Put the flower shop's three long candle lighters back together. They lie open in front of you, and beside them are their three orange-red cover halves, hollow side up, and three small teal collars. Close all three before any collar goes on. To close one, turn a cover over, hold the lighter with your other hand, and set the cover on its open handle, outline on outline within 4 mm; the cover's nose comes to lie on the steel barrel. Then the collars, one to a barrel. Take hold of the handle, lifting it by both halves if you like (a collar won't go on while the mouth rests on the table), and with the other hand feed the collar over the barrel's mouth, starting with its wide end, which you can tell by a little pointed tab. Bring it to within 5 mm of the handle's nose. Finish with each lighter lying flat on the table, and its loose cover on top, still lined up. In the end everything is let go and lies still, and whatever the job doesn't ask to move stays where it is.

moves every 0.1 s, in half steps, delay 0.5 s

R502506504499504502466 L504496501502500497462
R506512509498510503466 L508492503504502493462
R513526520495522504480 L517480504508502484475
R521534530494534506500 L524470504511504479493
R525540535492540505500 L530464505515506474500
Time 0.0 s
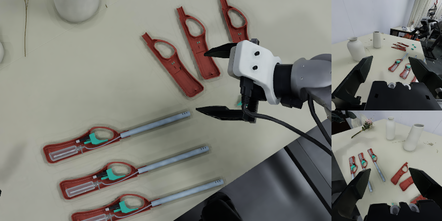C577 R514671297412546513517504598082e580661258 L435664262554513583584493446082e448663198

R529542536492542502500 L532460506516506472500e504508486
R530540534492542497500 L533460505517504470500e505510484
R532542531492542495500 L536462504514506471500
R534540529493542493500 L536458507517506470500
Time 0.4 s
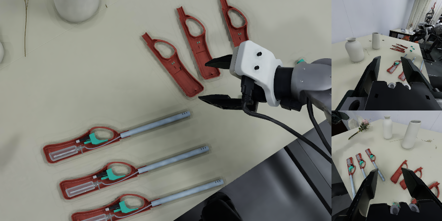C577 R515674298412544519525507597049e579664256 L437663262555509583583489446045e449664198

R535540527492542490500 L533458505517506470500
R536538526493542488500 L531458504517506470500
R535536523493542486500 L531458504517506470500
R536534521495542485500 L531460504517506470500
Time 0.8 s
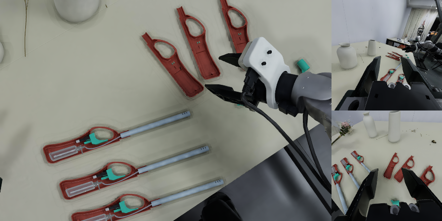C577 R519681304418545536546513588049e578669252 L441659263557496582580482443045e450666196

R535534520494540484500 L532462502516506472500
R536530518496538483500 L531462501515504474500
R531524515496534483500 L526466500514504475500
R524520511497526486500 L522472500510504480500
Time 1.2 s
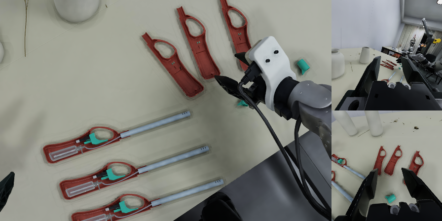C577 R526690310435552555570515570049e575674249 L448652265557476579574472438045e453670197

R518514509500520488500 L517478499508504484500
R514512507499516490500 L514482500507504486500
R511512505498514492500 L514484500508504488500
R508510505498512492500 L513486499507502490500
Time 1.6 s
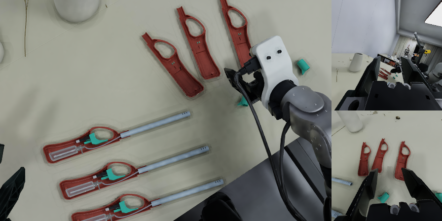C577 R532695313452558566585511552049e570678248 L452647266554462575568467434045e456674198

R509510504500512493500 L513488499505502492500
R508510503500510493500 L513488499505504489500
R507508504500510493500 L513486502505504489500
R501504503501506496500 L510490499504502493500
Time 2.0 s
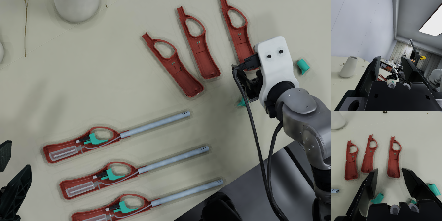C577 R536699315468562571593505537049e566680247 L456643266550452572563463431045e459676199

R496502499 L506494499
R494500498 L504498498
R494500498
R492500497
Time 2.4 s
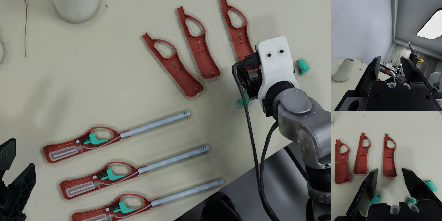C577 R539701316475564573595502530049e564681247 L457641266548448570561462430045e461678200

R492500497
R494498498
R496496499
hold
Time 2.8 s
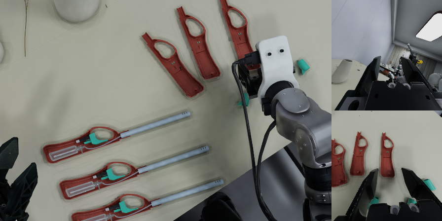C577 R540701317479564574596501527049e563681247 L458640266547446569559461429045e462678200

Re509496501
Re509496501
hold
R500504500
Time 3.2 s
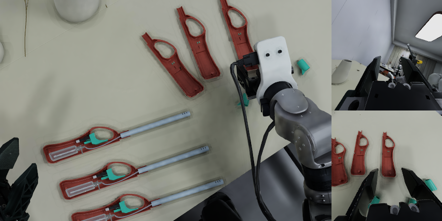C577 R539701316479565573596500527049e563681247 L458640266547445569559462429045e462678200

R503504499
hold
hold
hold
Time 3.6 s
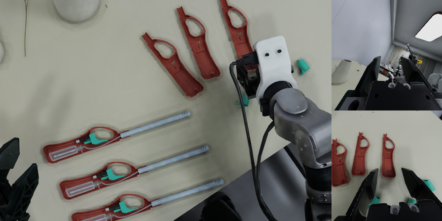C577 R539701317479564574596500528049e564681247 L458640266547445569559462429045e462678200

hold
R500504500
R500508500
R497516501
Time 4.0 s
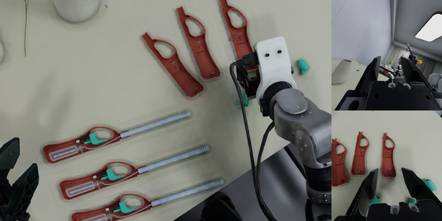C577 R539701316479564574596500527049e564681247 L458640266547445569559462429045e462678200

R497524501
R497522501498502499500
R497516501
R497508501
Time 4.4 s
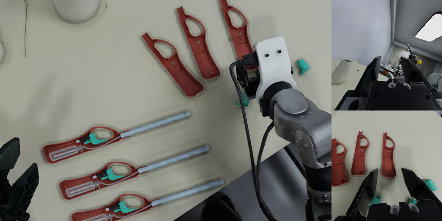C577 R539701316479564574596500527049e564681247 L458640266547445569559462429045e462678200

hold
hold
hold
R498502499500500500471
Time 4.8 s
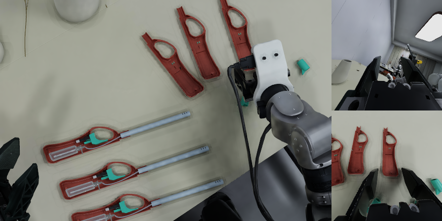C577 R538705316479565573596500527049e564681246 L458640266547445569559462429045e462678200

R500502500500500500471
R501502498498500499483
R501500498498500499490
R499492497499500502490 L502500501
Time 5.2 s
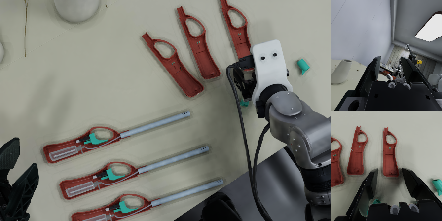C577 R538705317479565573596500527049e564681246 L458640266547445569559462429045e462678200

R499484497499498502490 L502498504
R490470493502490508490 L504498505
R479458491506482516490 L507496507
R467452488510472525490 L509496508
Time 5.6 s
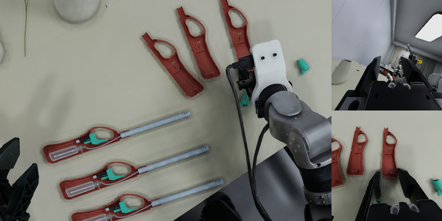C577 R538705317480564574596500527031e564681246 L458640266547445569559462429045e462678200

R460456484509466530490 L511494509
R456452483511464534490 L510494511
R455450485511464534490 L511494512
R453448484511464534490 L510496511
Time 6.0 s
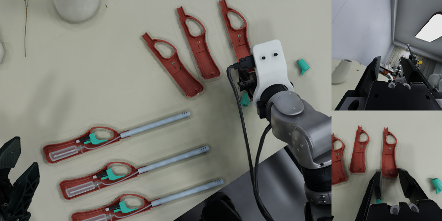C577 R537704315476565572596502530031e564681246 L459640267547445569559461429045e462679201

R456450483509464534490 L511496509
R458454480507464533490 L511496512
R458452480507464533490 L511496512
R457450479507464533490 L511496512
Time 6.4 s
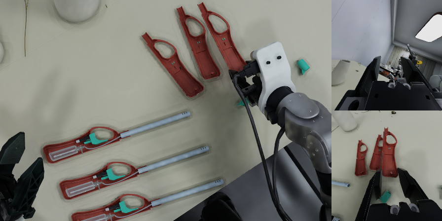C577 R531698312453558567586516548031e569679245 L460639268547445569558461429045e463679202

R455452478506464535490 L511496512
R453448477506464535490 L511496512
R453448477504464534490 L511496512
R454446475504464534490 L512496510
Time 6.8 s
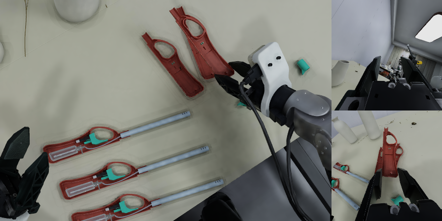C577 R524692308432546557572527564031e573678245 L462639269547444569558461429045e463679203

R455446473503464533490 L512496510
R454444472503464533490 L512496510
R452442471503464533490 L511496512
R452440471501464534490 L511496512499502502500
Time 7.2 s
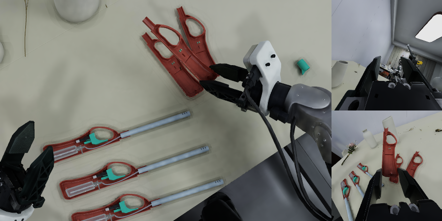C577 R516685304414530541550538578031e573676246 L463638271547444569558461429045e464679204

R452440471499466535490 L511496512
R450438467497466534490 L511496512
R448436466496466536490 L511498512
R448434466496466536490 L511498512
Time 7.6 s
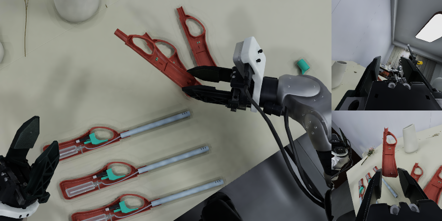C577 R508677299403513520524544586031e570676251 L465638273547445569558461429045e465679205

R449436469496468536490 L511498512
R466454478498478525490 L511498509
R466452478498480525490 L509496508
R463444476497480527490 L509496508
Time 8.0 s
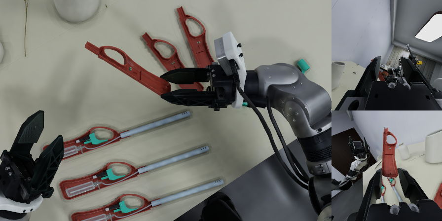C577 R498668294400494499496547588031e565676256 L466637274547444568558461428045e465679207

R462444478497480527490 L509496508
R470452480497484522490 L509498508
R473456483497486519490 L507498507
R475458484497488519490 L507496507
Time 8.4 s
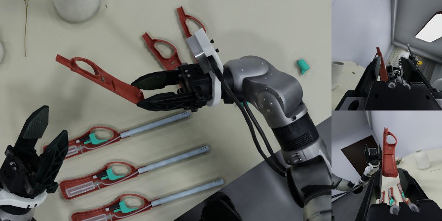C577 R489658288405475480470547583031e555675261 L468636276547445569558461428045e466679208

R480462487498490518490 L506496506
R485468490498492513490 L506498506
R488472492500494512490 L507498504
R490474493500494512490 L507498504
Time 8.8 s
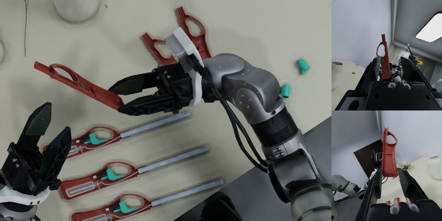C577 R482651284412463471456544578031e549674263 L469636277547445569558461428045e466679208

R491474492500496512490 L505498503
R492472495500496512490 L505498503
R491472492501496513490 L505498503
R492474495502496511490 L504498505
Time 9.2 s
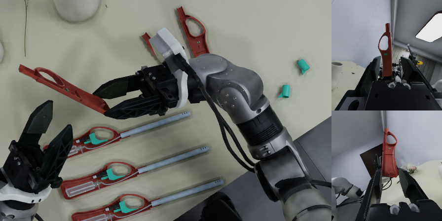C577 R478647282416457467448543574031e544674263 L469636277547445569558461428045e466679209

R498480496502498508490 L502498504
R500484500 L502500501
R501486498
R501486498
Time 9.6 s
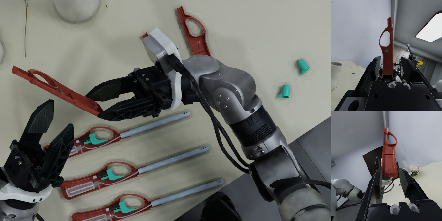C577 R477645281419453465445542572031e542673263 L470636277547445569558461429045e466679209

R501486498
R501486498
R501490498
R500494500
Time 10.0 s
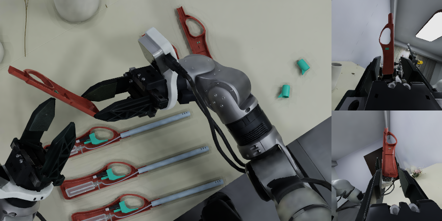C577 R476644280420452464444541572031e541673264 L470635278548445568558462428045e466679210

hold
hold
hold
hold
L502498504
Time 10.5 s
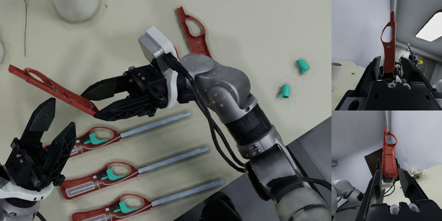C577 R476643280421450464443540572031e541673264 L470635278548445568558462428045e466679210

L506496506
L510490514499500497500
L515486517498500496500
L515486517
L514488512
L508490505
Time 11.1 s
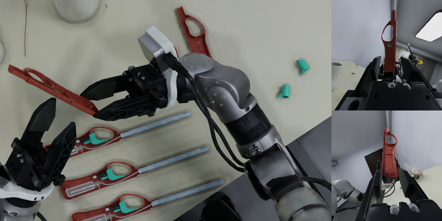C577 R476642280421450464442539572031e541673264 L470636278548445569558461428045e467679210

L504494501
L503496499
L504496498
L504496498500502500472
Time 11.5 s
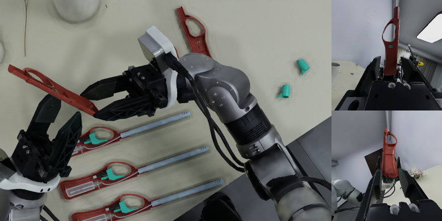C577 R476642280421450464442539572031e541673264 L472634281546445570558459429045e468678212

L502496497500502500472
L501496498501502498483
L502496497503502499488
R500502500500500500518 L501496498503502499488
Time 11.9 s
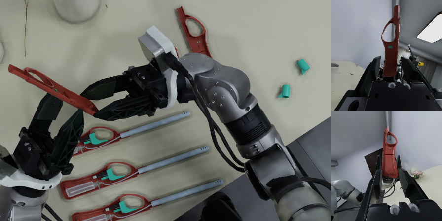C577 R476642280421450464442539572031e541673264 L473634281546445570558459429045e468678212

R500502500501500498518 L501496498503502499488
R512504508499500497513 L498500499
R525508514499502494500 L494506498497500501490
R534518517502502489477 L492516495496502509490
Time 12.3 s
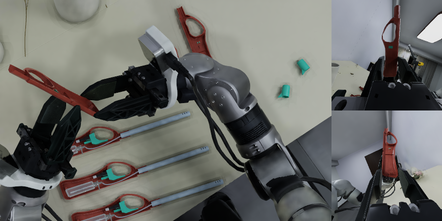C577 R476642280421450464442539572031e541673264 L473634281546446570558459430029e468678212

R538528515507500486476 L491528492492502519490
R531536508515498481486 L493542496488504530490
R523546505518500476500 L498552499482506538490
R518554502519500474500 L497556501482506543490
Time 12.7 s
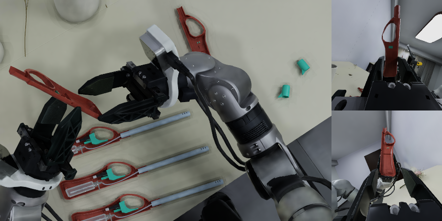C577 R477642281421451464443539572047e542672264 L473633281547445568557460428029e467678212

R518554502521500475500 L500556500482508543490
R518552502522500476500 L497558501482508543490
R518554505521500475500 L494558501482508543490
R518554505521500475500 L493558500483508541490
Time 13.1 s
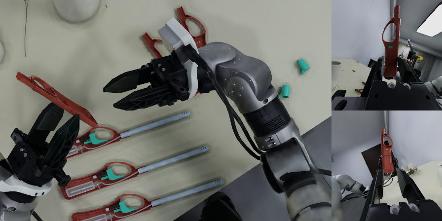C577 R482645284417458463446539575024e546671266 L472636279554451569559463428029e464677210

R518554505521500475500 L490556501484506542490
R518556505521500475500 L488558500483506544490
R520554506521500475500 L486558500483508544490
R522554507524502475500e530484505 L484558499482508543490
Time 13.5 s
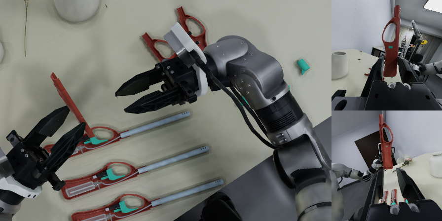C577 R485655284412478458453537580024e551669267 L473646279569477568563472427029e457672208

R522554507524502475500e531484504 L484558499482508543490
R522552507522502476500 L481558500483510544490
R516548501519500479500 L481558500483510544490
R520550506522500476500 L478558500483510544490
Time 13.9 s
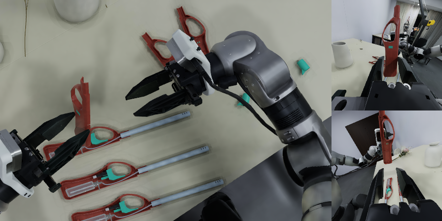C577 R488663285410496456457532584024e555668268 L473656278577502564563480425029e453667208

R522550507524500475500 L478558497483510544490
R523552508524502475500 L475558498483510544490
R523552508524502475500 L472558499483512544490
R522550507524502475500 L472558499484512542490
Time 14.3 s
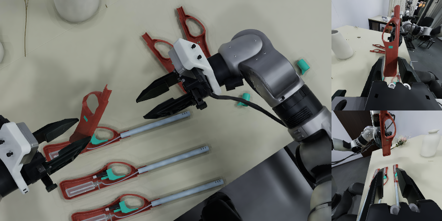C577 R491672286411515457462527589024e559666269 L472666278578528556561488421029e451662210

R523550508524500475500 L474558500484512542490
R523550508524500475500 L476558501484514542490e504474524
R524550511522502476500 L475556502484516542490e506472528
R522548510522502476500 L474558500485514541490
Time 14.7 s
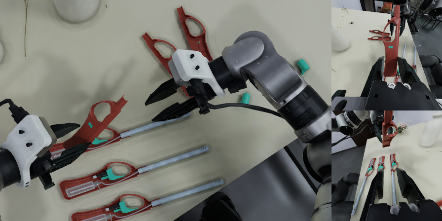C577 R494680287414533460465520592024e561665269 L470676277573552545555494417029e450658214

R522542510521502478500e517490499 L474552500487512535490
R519532508518502483500e514490500 L477538502493508529490
R517528506513502487500 L478526505494508524490
R509522504511500490500 L479520503496506521490
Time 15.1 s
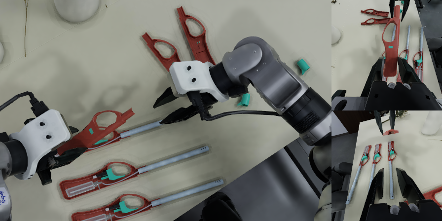C577 R497689287420550466467513594024e563664268 L468685277561573531547498412029e451655218

R512520508509502489500 L481518504497504519490
R514518507509502489500 L482516502496504517490
R513516509508502491500 L484512506497504515490e504486512
R512512508506502494500 L486506507501502510490e502484508
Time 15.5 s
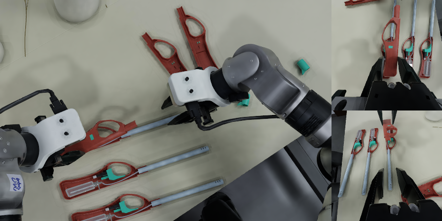C577 R500695288427562472469506595024e565663268 L466694276549585520539499408029e453653222

R510512507506502494500 L486508503499500509490
R512512508507504493500 L486510503499500509490
R511512505506502494500 L486504507501500510490
R510508507503504495500 L488498507503500507490
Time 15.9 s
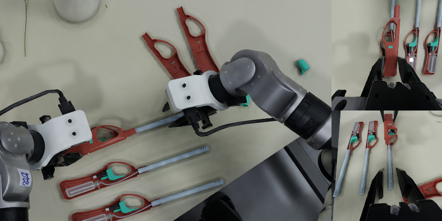C577 R501698288430567475468503595024e565663268 L464698276541590514534499406029e454652224

R508504505 L488496507504498505490
R508502505 L488494507
R507502507 L488494507
R507502507 L488494507
